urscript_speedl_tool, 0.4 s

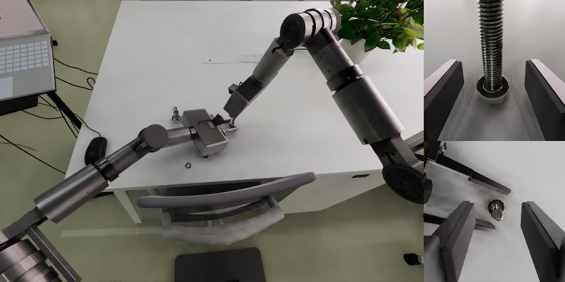R 97 471 408, -21 96 18, 64 -1 77, 28. L 91 542 404, 81 34 47, 50 0 -86, 36. Camera 560, 4 85 53, 100 -5 0

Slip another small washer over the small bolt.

speedl(in_tool([0.004, 0.002, -0.011, 0.00, 0.00, 0.00]), a=5) # right
rq_move(166) # right
speedl(in_tool([0.000, 0.000, 0.000, 0.00, 0.00, 0.00]), a=5) # left
rq_move(141) # left
